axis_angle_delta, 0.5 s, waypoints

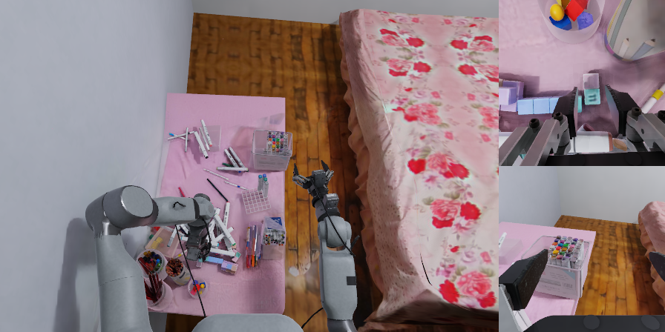R 663 -217 283, 96 14 -26, 15 -99 1, 100. L 358 192 45, -30 8 -95, 15 99 4, 28. Camera 77 -4 1336, 47 0 -88, 1 -100 0

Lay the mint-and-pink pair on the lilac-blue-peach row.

left position: -0.3 0.2 -2.5
